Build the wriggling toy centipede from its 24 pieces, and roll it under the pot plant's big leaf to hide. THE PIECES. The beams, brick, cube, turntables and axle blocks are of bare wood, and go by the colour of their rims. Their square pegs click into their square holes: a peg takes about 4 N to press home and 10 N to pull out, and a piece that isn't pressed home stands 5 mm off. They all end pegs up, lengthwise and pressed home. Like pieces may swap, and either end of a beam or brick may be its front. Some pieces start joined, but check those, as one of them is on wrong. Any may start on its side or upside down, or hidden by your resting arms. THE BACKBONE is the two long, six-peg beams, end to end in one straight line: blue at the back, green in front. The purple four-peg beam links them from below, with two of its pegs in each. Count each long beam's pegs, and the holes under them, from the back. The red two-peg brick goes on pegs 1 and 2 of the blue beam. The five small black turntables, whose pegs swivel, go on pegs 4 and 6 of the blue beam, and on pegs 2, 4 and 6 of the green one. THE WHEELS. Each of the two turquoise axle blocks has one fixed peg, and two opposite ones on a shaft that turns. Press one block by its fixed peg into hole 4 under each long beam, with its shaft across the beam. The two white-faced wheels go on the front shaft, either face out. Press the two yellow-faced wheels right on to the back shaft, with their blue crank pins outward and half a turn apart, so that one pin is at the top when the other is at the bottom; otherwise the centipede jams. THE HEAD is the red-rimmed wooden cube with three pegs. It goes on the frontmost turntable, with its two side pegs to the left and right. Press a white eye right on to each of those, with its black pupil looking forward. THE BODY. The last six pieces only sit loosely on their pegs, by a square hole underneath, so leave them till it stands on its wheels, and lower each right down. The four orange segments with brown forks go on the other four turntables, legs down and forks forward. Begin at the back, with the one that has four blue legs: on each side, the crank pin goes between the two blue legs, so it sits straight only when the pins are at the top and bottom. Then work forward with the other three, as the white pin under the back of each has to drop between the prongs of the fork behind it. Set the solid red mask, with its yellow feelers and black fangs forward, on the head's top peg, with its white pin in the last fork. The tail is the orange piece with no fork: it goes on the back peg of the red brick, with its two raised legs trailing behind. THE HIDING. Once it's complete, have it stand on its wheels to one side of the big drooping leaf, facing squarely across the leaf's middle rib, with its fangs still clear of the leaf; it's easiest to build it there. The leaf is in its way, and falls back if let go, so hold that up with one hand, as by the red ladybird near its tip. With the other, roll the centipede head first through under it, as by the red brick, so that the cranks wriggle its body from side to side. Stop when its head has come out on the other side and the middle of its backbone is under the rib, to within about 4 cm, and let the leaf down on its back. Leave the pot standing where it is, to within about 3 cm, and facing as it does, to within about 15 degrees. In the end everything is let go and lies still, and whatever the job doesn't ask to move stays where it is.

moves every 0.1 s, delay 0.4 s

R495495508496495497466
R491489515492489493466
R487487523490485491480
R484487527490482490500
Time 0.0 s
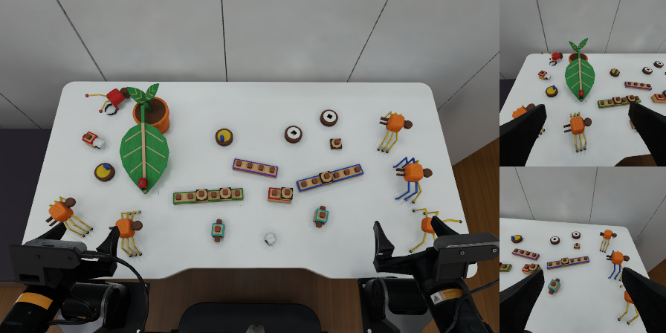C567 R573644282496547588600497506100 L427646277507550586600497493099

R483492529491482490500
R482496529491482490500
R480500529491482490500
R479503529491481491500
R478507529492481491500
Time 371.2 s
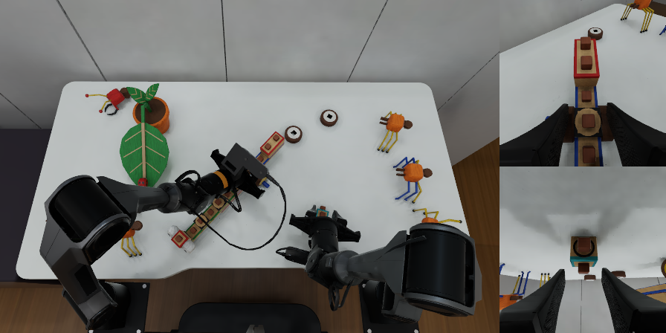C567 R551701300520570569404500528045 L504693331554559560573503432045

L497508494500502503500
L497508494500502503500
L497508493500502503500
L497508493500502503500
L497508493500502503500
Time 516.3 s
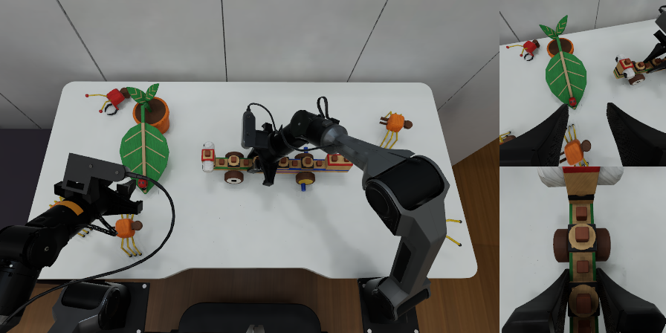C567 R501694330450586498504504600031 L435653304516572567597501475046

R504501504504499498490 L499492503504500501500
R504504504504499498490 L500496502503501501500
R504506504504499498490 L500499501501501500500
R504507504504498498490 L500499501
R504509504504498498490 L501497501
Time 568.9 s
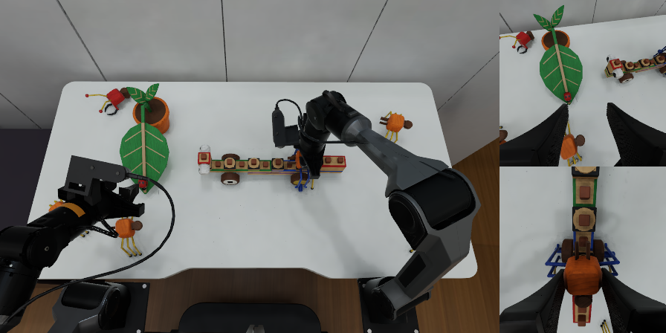C567 R536686331500600499499501600043 L437655302519575563597496476046

L499494504503500501500
L499494504503500502500
L499494503503500501500
L498494504503501501500
L499494504503501501500
L500494504503501501500
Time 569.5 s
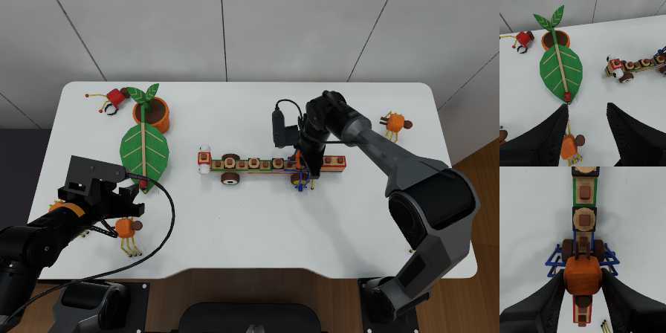C567 R536687331500600499500501600043 L437655301519575563597496476046

L500494503503501501500
L500494503503501501500
L499494503503501501500
L499494504503501501500
L499494504503501502500
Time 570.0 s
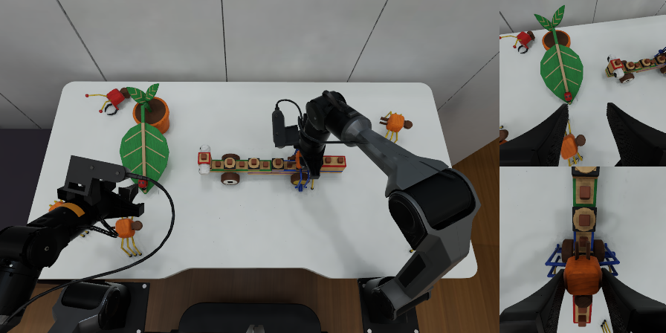C567 R536687331500600499500501600043 L437655302518575563597496477046

L500494503503501501500
L499494503503500501500
L499494503503500501500
L499494503503501501500
L499494504503501502500
L499494504503501502500
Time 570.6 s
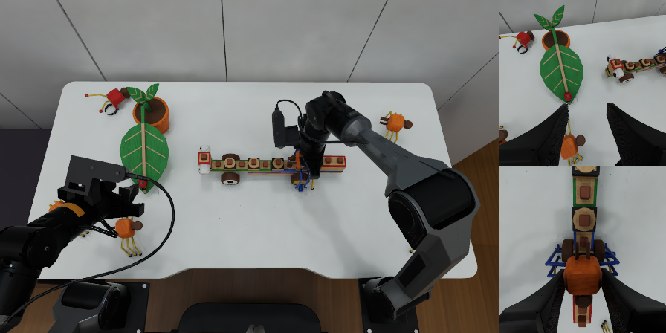C567 R536687331500600499500501600043 L437655302519575563597496476046

R500501501 L499494503503501501500
R500502501 L499494504503501501500
R500502501 L499494504503501502500
L500494503503501501500
L499494503503500501500
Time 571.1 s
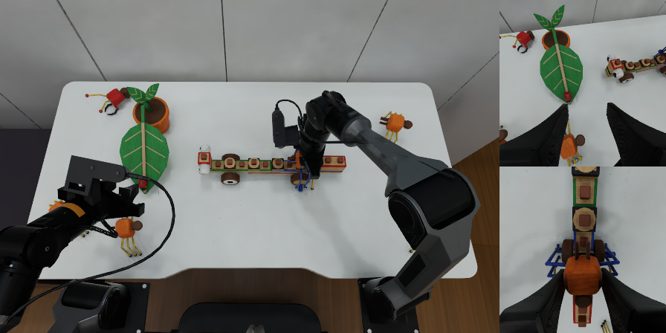C567 R536687331500600499500501600043 L437655302518575563597496477046

L499494504503501501500
L499494504503501501500
L499494504503501502500
L499494503503501501500
L499494504503500501500
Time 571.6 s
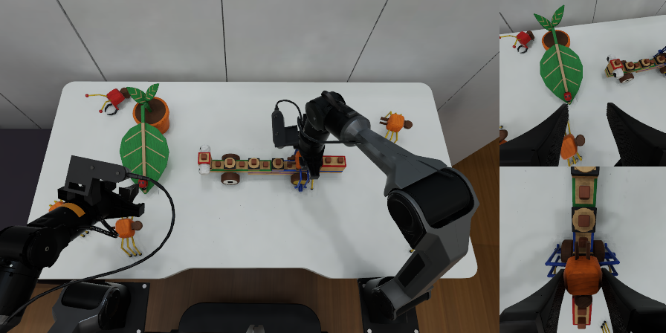C567 R536687331500600499500501600043 L437655302519575563597496477046

L499494504503501502500
L499494503503501501500
L499494504503501501500
L499494504503501502500
L499494503503501501500
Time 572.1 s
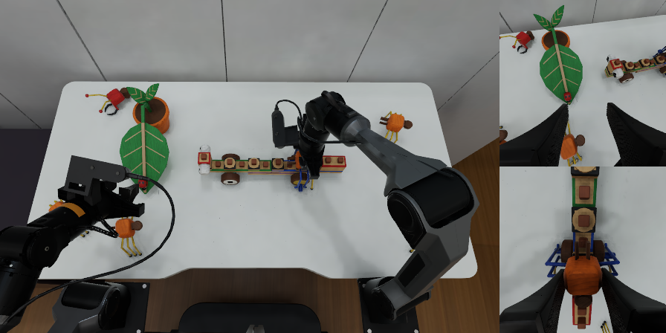C567 R536687331500600499500501600043 L437655302519575563597496476046

L499494503503500501500
L499494504503501502500
L499494503503501501500
L499494504503500501500
L499494504503501502500
L499494503503501501500
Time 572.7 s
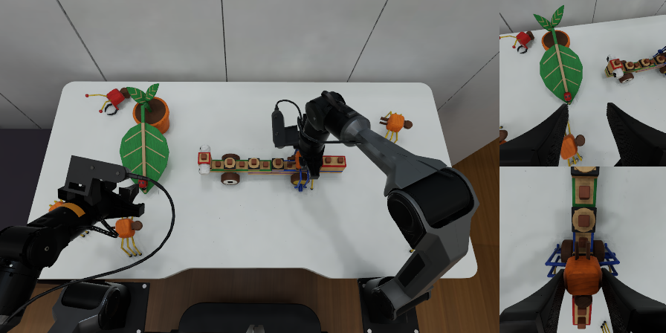C567 R536687331500600499500501600043 L437655302519575563597496476046

L499494504503501502500
L499494504503501502500
L499494504503501501500
L499494504503500501500
L499494504503501501500
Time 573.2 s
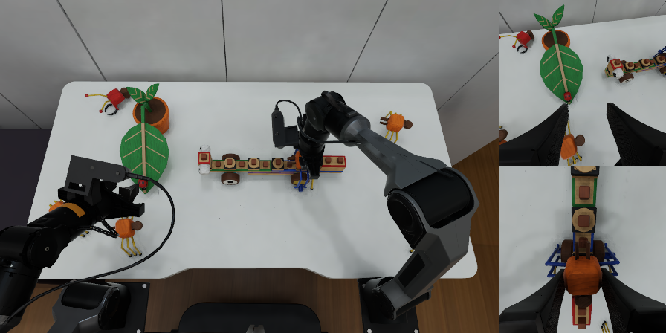C567 R536687331500600499500501600043 L437655301519575563597496476046

L499494504503501501500
L499494504503501502500
L499494503503501501500
L499494504503500501500
L499494504503501502500
R500500500501500500490 L499494503503501501500
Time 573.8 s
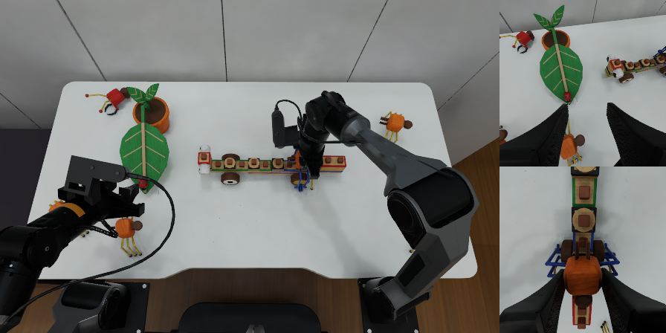C567 R536687331500600499500501600043 L437655302519575563597496476046

L499494504503501501500
L499494504503501502500
R500500500 L500494503503501501500
R500501500 L499494504503500501500
L499494504503500501500
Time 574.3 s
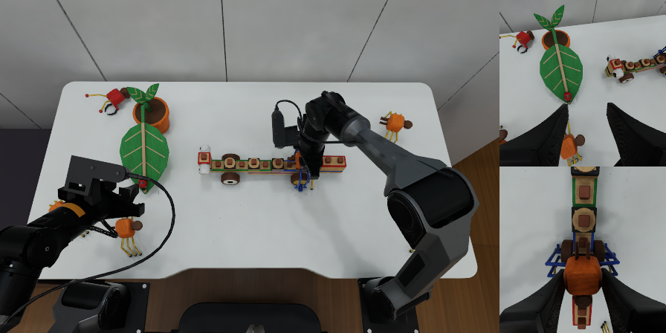C567 R536688331500600499500501600043 L437655302519575563597496476046

R499502500 L499494504503500501500
R499502500 L499494504503501502500
R499502500 L499494504503501502500
R500502500 L499494504503501502500
R500505499 L499494504503501501500
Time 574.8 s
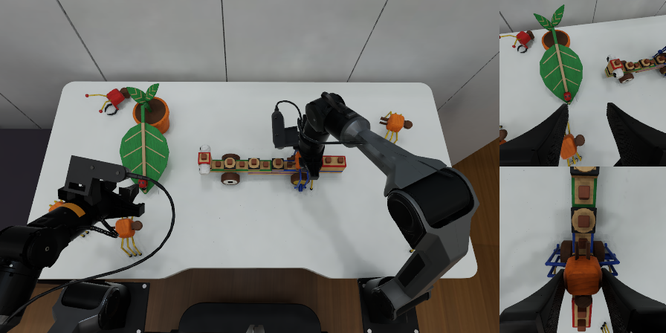C567 R536688331500600500500500600043 L437655301519575563597495477046

R500508499 L499494504503501501500
R500507499 L499493504503501502500
R500506499 L499494504503501501500
R500505498 L498494504503500501500
R500503498 L499494504503501501500
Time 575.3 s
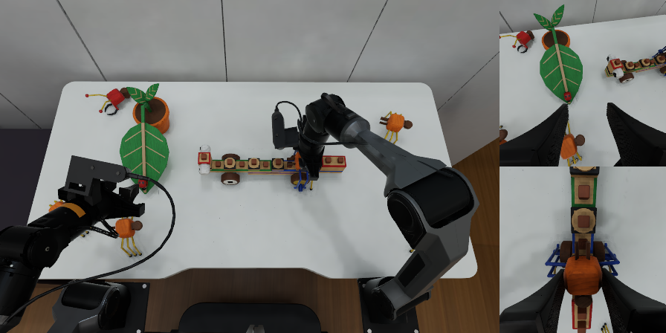C567 R536689331499600500500500600043 L437655301519575563597496476046

R500503498 L499493503503501501500
R500502499 L499494503503501501500
R500502500 L500494503503501501500
R500501500 L500494503503501501500
R499500500 L500494503503501501500
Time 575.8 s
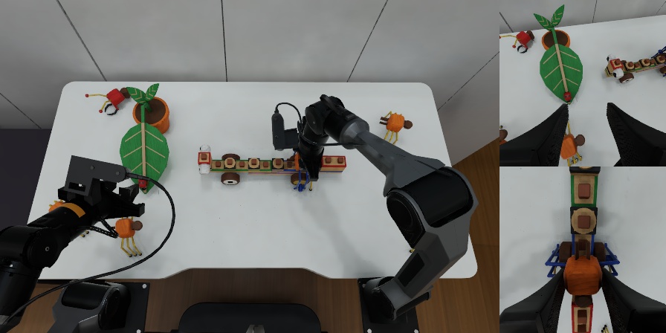C567 R536690331499600500500500600043 L437655302519575563597496476046

L499494504503501501500
L499494504503501501500
L499494504503501501500
L500494503503501501500
L500494503503501501500
L500494503503501501500
L499494504503500501500
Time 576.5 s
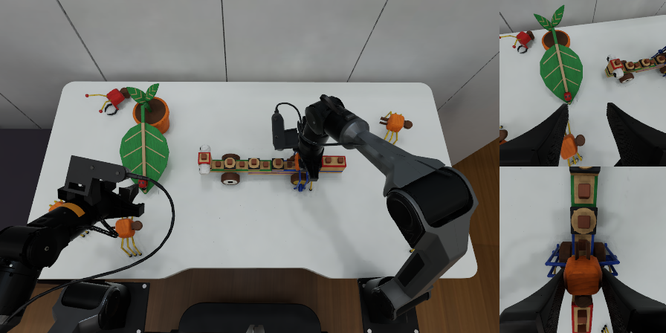C567 R536690331499600500500500600043 L437655302519575563597496476046

L499494504503500501500
L499494504503500501500
L499494504503501502500
L499494504503501502500
L499494504503501502500
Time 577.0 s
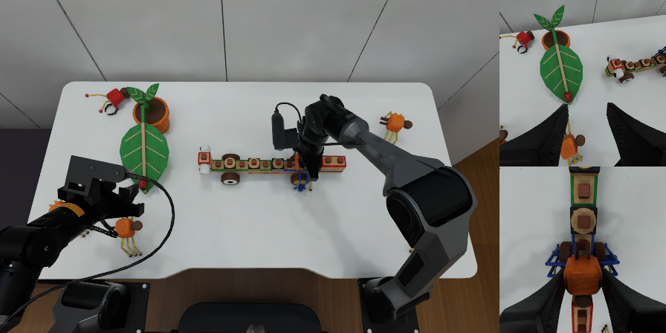C567 R536690331500600500500500600043 L437655302519575563597495477046

L499494504503501501500
L499494504503501501500
L499494504503501502500
L499494504503501501500
L499494504503500501500
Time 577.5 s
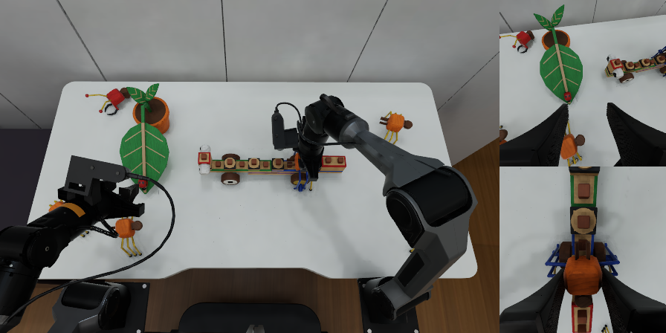C567 R536690331500600500500500600043 L437655301519575563597496476046

L499494504503501502500
L499494504503501501500
L499494504503501501500
L499494504503501502500
L500494503503501501500
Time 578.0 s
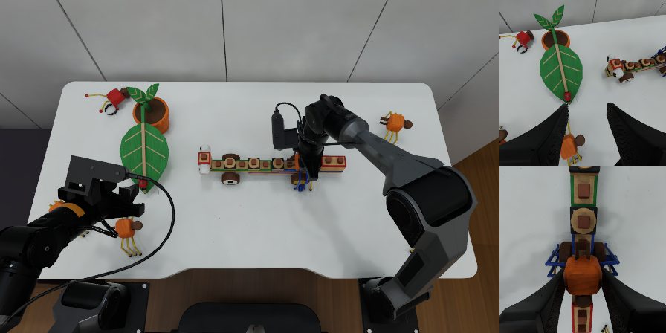C567 R536690331500600500500500600043 L437655301519575563597496476046

L499494504503500501500
L499494504503500501500
L499494504503500501500
R500500500501500500516 L499494504503501502500
R500500500501499500516 L499494504503501502500
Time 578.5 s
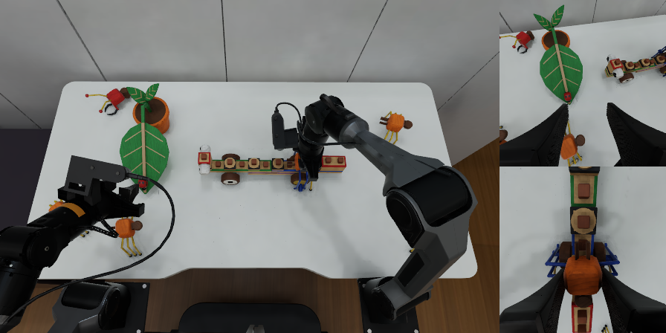C567 R536690331500600500500500600043 L437655301519575563597496476046

R500500500500500500514 L499494504503501502500
L499493504503501501500
L499494504503501501500
L499494504503501502500
L499494504503501501500
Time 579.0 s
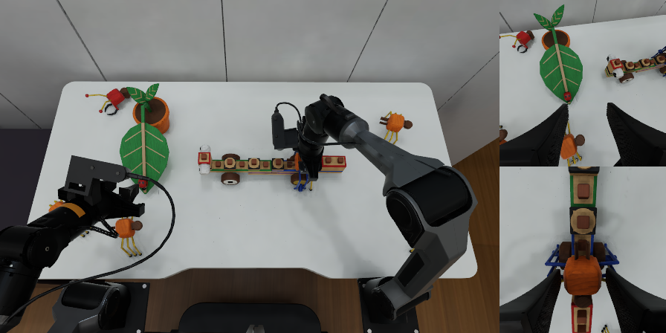C567 R536690331500600500500500600057 L437655301519575563597496477046

L499493504503500501500
L499494504503501502500
L499494504503501501500
L499494504503501501500
L499494504503501502500
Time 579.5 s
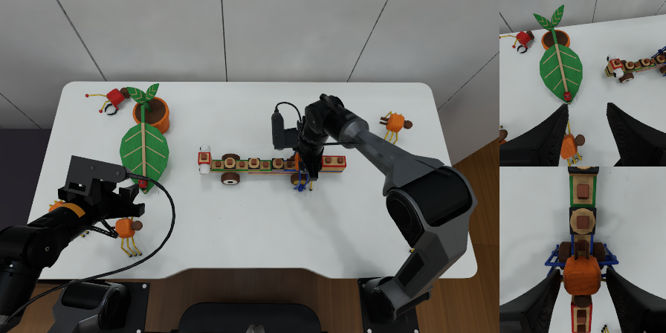C567 R536690331500600500500500600057 L437655301519575563597496476046

L499494504503501501500
L499494504503500501500
L499494504503501501500
L499494503503501501500
L499494504503501502500
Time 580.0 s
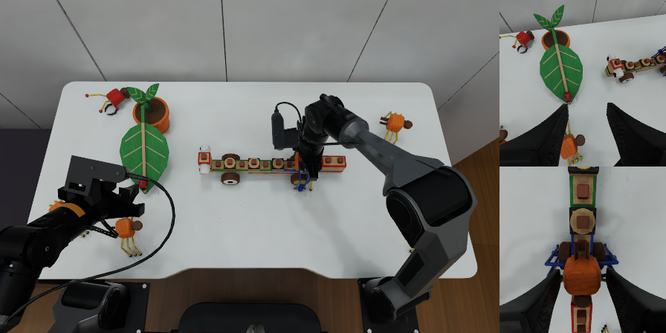C567 R536690331500600500500500600057 L437655301519575563597496476046

L500494504503501501500
L499494504503500501500
L499494504503501501500
L499494504503500501500
L499494504503501502500
L499494504503501501500
L499494504503501502500
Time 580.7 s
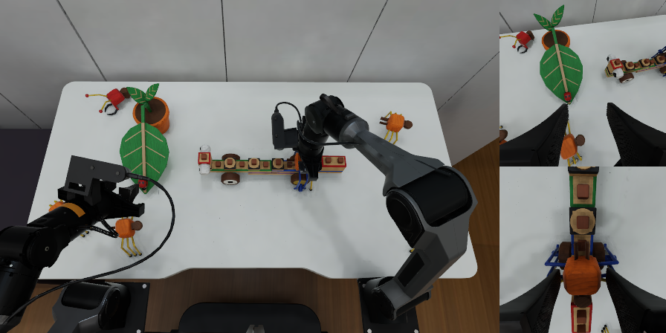C567 R536690331500600500500500600057 L437655301519575563597496476046

L499494504503501502500
L499494504503501501500
L499494504503501501500
L499494504503501502500
L499494503503501501500
L499494504503500501500
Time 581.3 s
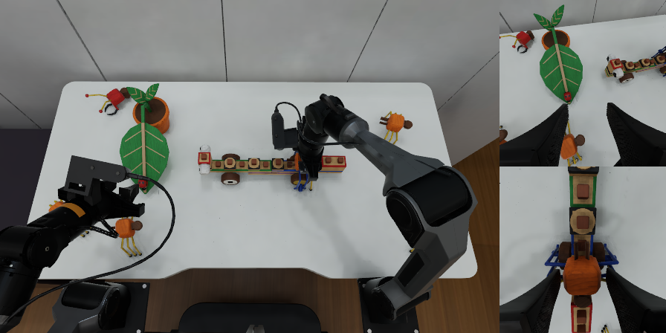C567 R536690331500600500500500600057 L437655301519575563597496476046

L499494504503501502500
L499494504503501501500
R501489500500500500519 L495487502501506507500
R501478500501500500519 L492480501499511513500
R510473510501501501510 L490482499497515516500
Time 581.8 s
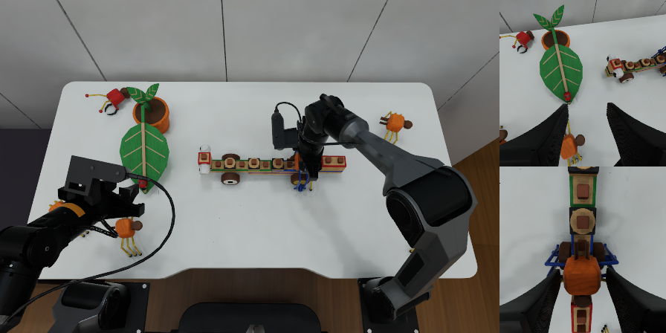C567 R536690331500600500500500600057 L437655301519575563597496476046

R519470520503503503500 L489489499496516516500
R517478519503503503500 L491496499497512513500
R522484520503504503500 L492500499497513511500
R525487522502505503500 L492503499497513511500
R522489520502504503500 L492502500498513510500
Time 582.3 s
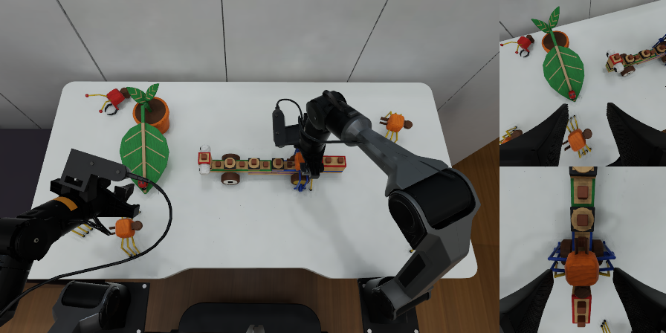C567 R538685333500600500501500600076 L434651301516580558593507465046

R527492521502504503500 L493505499497514509500
R530496521502504504500 L493507499496515509500
R525497518501504504500 L494506499497513508500
R528498519502504503500 L494508499496515508500
R531499519503505503500 L494511498496516507500
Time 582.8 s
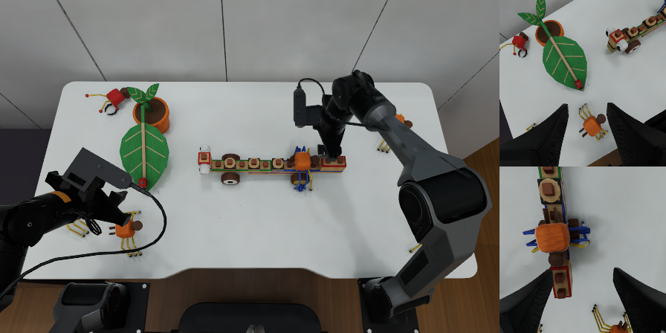C567 R548680342497600504507496600076 L431654299513586549585516449046

R526499516502504503500 L494509498496514506500
R530499517503504503500 L495511497496515506500
R532499518504504503500 L495515495495516505500
R528499516503504502500 L495514496496515504500
R531500516504504502500 L495517493495516504500
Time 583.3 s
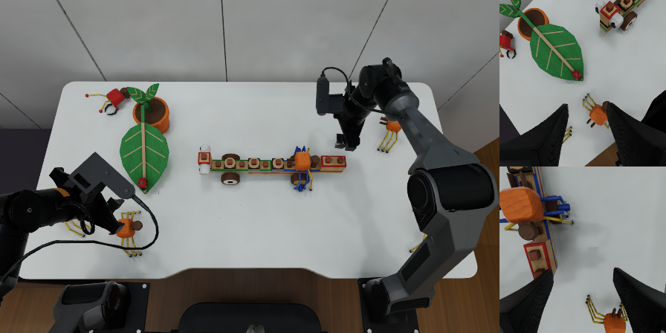C567 R561681349495600506515495599076 L429659298513591539571519433046

R534500517504505502500 L496519492494517503500
R529500515504504502500 L497517493495515502500
R532500514505504502500 L497519492495517501500
R535500513505504502500 L496520490495518501500
R530499512505504502500 L497518492495516501500
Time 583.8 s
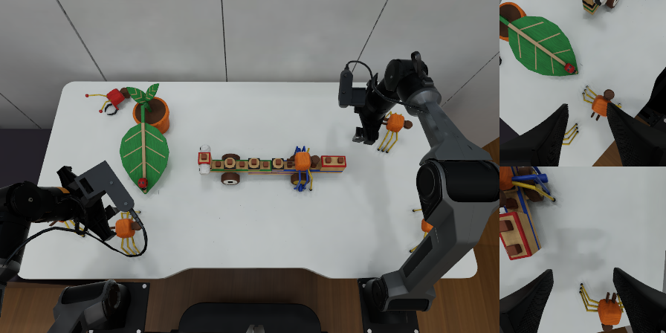C567 R574681354493599508520493598076 L427665295514595529557517419046

R532499512505504501500 L498518491496516500500
R531499511505504501500 L498518492496515499500
R530500510505503501500 L498518491497515498500
R521499508504502501500 L498512495499511499500
R517498507504502501500 L499510497500510499500
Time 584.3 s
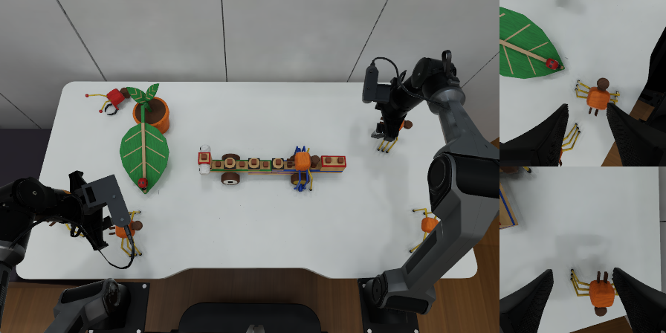C567 R587683357492599512527490596076 L425672292518597519539511408046

R515497506504502501500 L499509498500508499500
R516497506504502501500 L499509498500508498500
R515497506503502500500 L499509498500507498500
R513497506503502500500 L499508499500506499500
R511497506503501500500 L499507499500506499500
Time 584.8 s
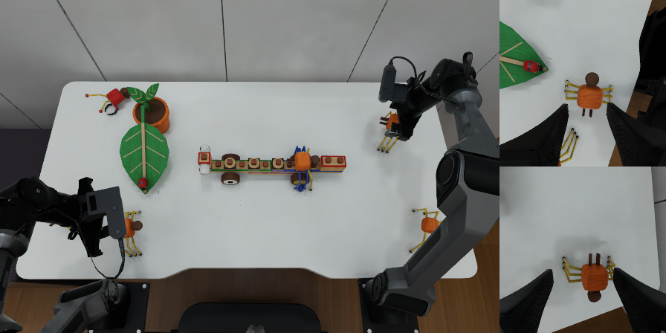C567 R596684358492599515530488595076 L425678289522597511525505403046

R510497506503501500500 L499506499500506499500
R510497506503501500500 L499506499500506499500
R509497506503501501500 L499505499500505499500
R507497505503501501500 L499504500501503500500
R504497505 L500502501
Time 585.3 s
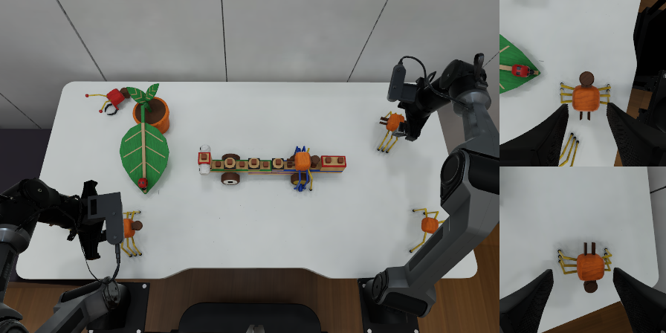C567 R601684359493598516532487594076 L425681288525597507518503402046

R502497505 L500502502
R501497505 L499501502
R501497505
R501497505
R501497504
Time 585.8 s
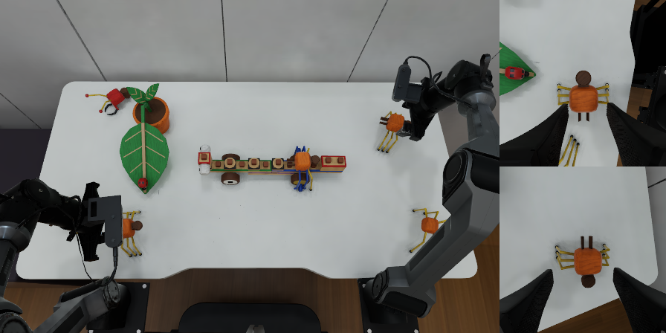C567 R603684359492598517533486593076 L425682287526596506515502401046

R501498503
hold
hold
hold
hold
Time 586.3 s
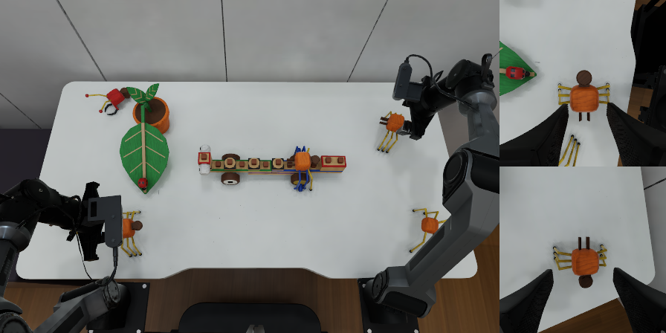C567 R603683360492598519533485593076 L425682287526596506514503401046

R500508502498500501500
R500515503496500501500
R499516503496500502500
R498515501495500502500
R497512500496500501500
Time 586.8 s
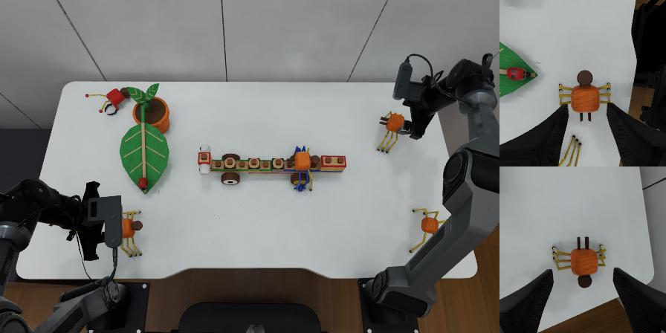C567 R603683361492598519533485593076 L425683287526596507514503401046

R497510499496500501500
R496507498497499501500
R497507498497500501500
R496507498496500501500
R496508499496500501500
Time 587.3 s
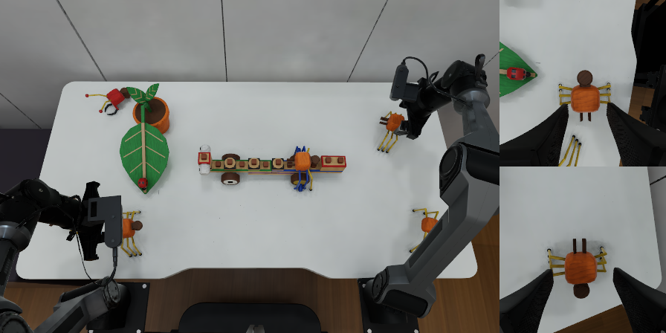C567 R604689363491598516533488594076 L425683287526596507514503401046

R496509498496500501500
R496507497497500501500
R497503497
R497501497
R497500497
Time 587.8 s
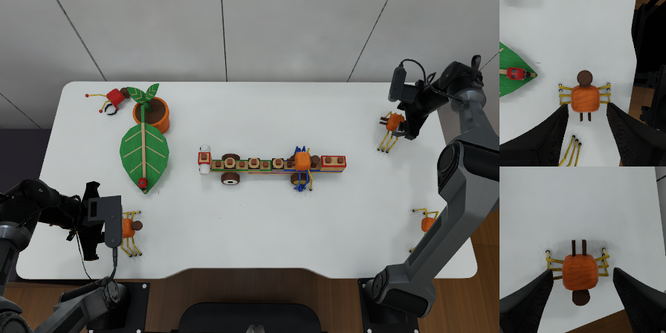C567 R604693363490599513534491594076 L425683287526596507514503401046

R496500497
R496500497
R496500497
R497500497
R497500497
R497500497
R497500497
R497500498
R497500498
R497500497
R497500498
R497500498
R497500498
R497500498
R497500498
R498500498
R498500499
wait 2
R499500500499499500460
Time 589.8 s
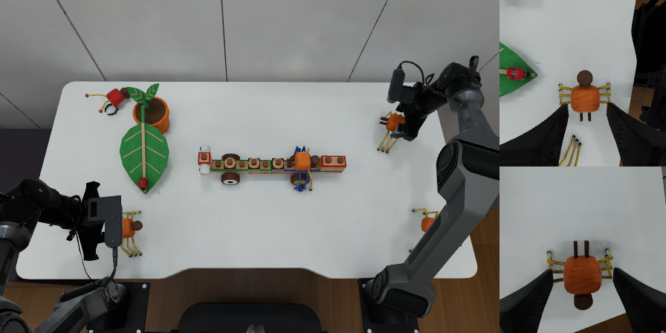C567 R604693362489599512534493594076 L425683287526596507514503401046

R500500500499499500460
R500500500500500500460
R500501499500500500460
R500501499500500499460
R500501499500500499460
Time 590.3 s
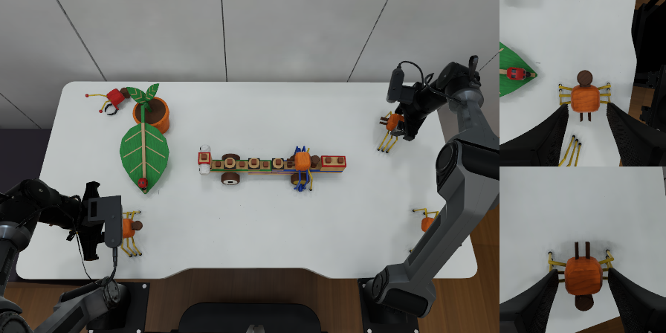C567 R603693362489599511534493594043 L425683287526596507514503401046

hold
hold
hold
hold
hold
